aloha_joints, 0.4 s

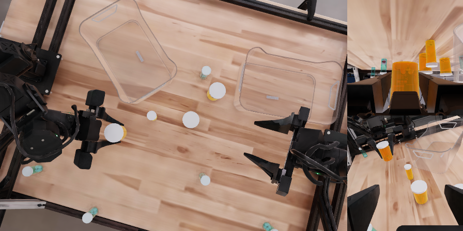R joints 15 48 29 -4 16 21, -35 -147 212, 4 92 -39, 97 -13 -22, 69. L joints -37 74 25 5 -34 -29, -106 159 94, 8 -81 -58, 99 11 0, 39. Camera -69 23 726, 7 2 -100, 27 -96 1
[-0.648, 1.293, 0.430, 0.089, -0.588, -0.500, 0.49, 0.264, 0.837, 0.502, -0.075, 0.282, 0.362, 0.86]

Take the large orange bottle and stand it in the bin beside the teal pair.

[-0.264, 1.506, 0.816, 0.069, -0.139, -0.090, 0.00, 0.280, 1.502, 1.299, -0.685, 0.257, 0.393, 0.85]
